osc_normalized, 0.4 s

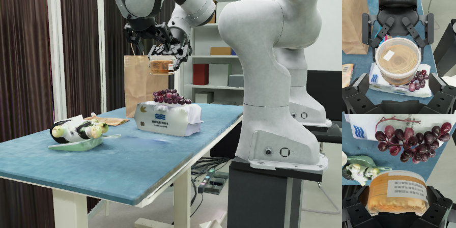R 376 94 226, -4 70 -71, -100 -5 0, 80. L 372 162 287, 4 -71 -71, -100 -5 0, 85. Camera -151 1079 279, 44 -88 -19, -89 -45 0

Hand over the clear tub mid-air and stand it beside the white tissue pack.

[0.000, 0.000, 0.000, 0.000, 0.000, 0.000, 0.04, 0.009, -0.148, -0.151, -0.022, 0.005, -0.001, -1.00]
